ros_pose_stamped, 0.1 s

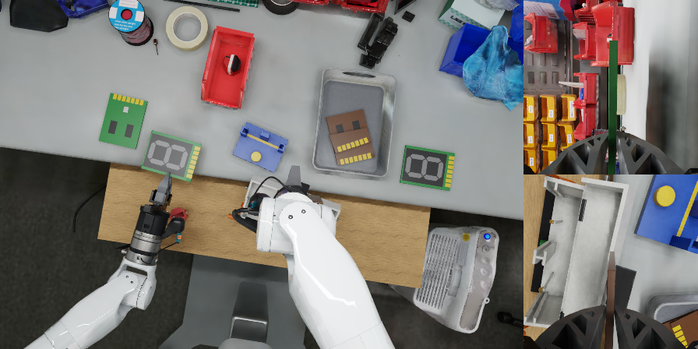R 426 -34 178, 15 -4 -99, 99 2 15, 4. L 442 268 39, 99 -12 0, 0 0 -100, 4. Camera 419 25 1004, 6 1 -100, 15 -99 0
right_pose: {position: {x: 0.4259, y: -0.0336, z: 0.1776}, orientation: {x: 0.700, y: 0.710, z: 0.039, w: 0.068}}
right_gripper: {position: 0.0043}
left_pose: {position: {x: 0.4424, y: 0.2680, z: 0.0392}, orientation: {x: -0.469, y: 0.531, z: -0.529, w: 0.467}}
left_gripper: {position: 0.0045}

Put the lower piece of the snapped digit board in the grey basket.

right_pose: {position: {x: 0.4769, y: -0.0799, z: 0.1809}, orientation: {x: 0.655, y: 0.741, z: 0.094, w: 0.114}}
right_gripper: {position: 0.0000}
left_pose: {position: {x: 0.4424, y: 0.2680, z: 0.0392}, orientation: {x: -0.470, y: 0.532, z: -0.529, w: 0.466}}
left_gripper: {position: 0.0000}
